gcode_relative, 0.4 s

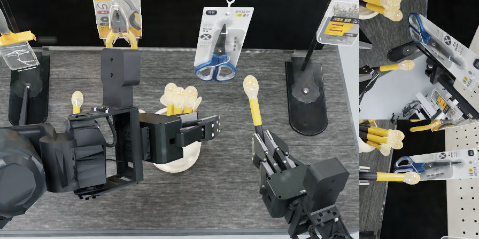R 491 -119 163, 91 36 -21, 36 -93 -6, 13. L 485 -10 236, 51 -70 -50, -41 -71 58, 36. Camera 153 29 875, 47 -1 -88, 3 -100 3

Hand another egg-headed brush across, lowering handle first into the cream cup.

T1 G91 G1 X-11.9 Y26.1 Z23.8 A2.5 B-7.9 C4.5 S0.0
T2 G91 G1 X12.8 Y-22.4 Z-6.3 A-4.8 B3.9 C-2.6 S36.9
